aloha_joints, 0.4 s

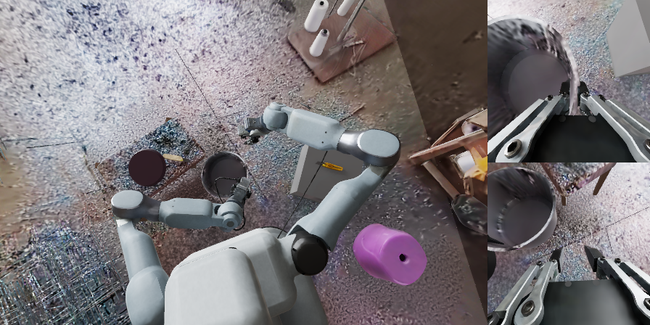R joints -141 -30 86 98 48 -26 -40, 472 -208 343, 13 37 -92, 98 -21 6, 42. L joints -1 -76 80 -119 -106 12 -73, 284 -148 287, 42 -37 -83, -68 -73 -3, 9. Camera 158 -92 1418, 19 -7 -98, -35 -94 0
[-0.020, -1.328, 1.404, -2.075, -1.852, 0.218, -1.267, 0.09, -2.457, -0.528, 1.496, 1.718, 0.831, -0.454, -0.697, 0.41]

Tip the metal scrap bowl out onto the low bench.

[0.116, -1.405, 1.511, -1.833, -1.725, 0.321, -1.144, 0.00, -2.529, -0.832, 1.576, 1.609, 0.954, -0.496, -0.623, 0.41]
